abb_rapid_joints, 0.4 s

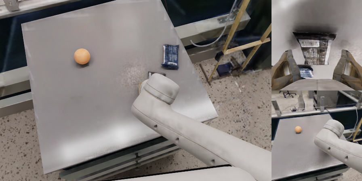R joints -13 0 54 104 -31 61 -113, 471 -99 18, 48 -13 -86, 26 97 0, 92. Camera 154 4 740, 40 -4 -91, -12 -99 -1
MoveAbsJ [-13.4,0.2,54.0,104.5,-30.7,60.6,-112.8], vmax, fine, tool0;
g_MoveTo 92.2;

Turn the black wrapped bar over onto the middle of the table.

MoveAbsJ [-13.2,1.0,53.7,104.6,-31.5,60.2,-112.2], vmax, fine, tool0;
g_MoveTo 91.6;
